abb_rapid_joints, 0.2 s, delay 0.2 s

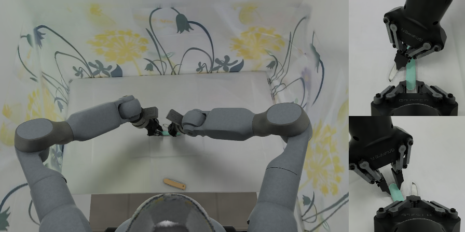R joints 18 68 -96 89 88 -27 11, 512 3 16, 31 33 -89, 87 -48 13, 0. L joints -7 -54 77 -80 -42 27 37, 485 35 16, 2 -43 -90, -100 -1 -2, 19. Camera 18 3 1237, 41 -2 -91, -1 -100 2
T_ROB_R: MoveAbsJ [18.2,67.8,-95.8,88.5,88.2,-27.5,11.2], vmax, fine, tool0;
T_ROB_R: g_MoveTo 0.0;
T_ROB_L: MoveAbsJ [-6.7,-54.2,77.0,-80.4,-41.7,27.1,37.1], vmax, fine, tool0;
T_ROB_L: g_MoveTo 19.2;

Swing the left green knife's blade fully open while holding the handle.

T_ROB_R: MoveAbsJ [19.3,69.7,-98.7,87.8,92.8,-24.6,13.4], vmax, fine, tool0;
T_ROB_L: MoveAbsJ [-6.7,-54.2,77.1,-80.4,-41.7,27.0,37.1], vmax, fine, tool0;
T_ROB_L: g_MoveTo 0.0;
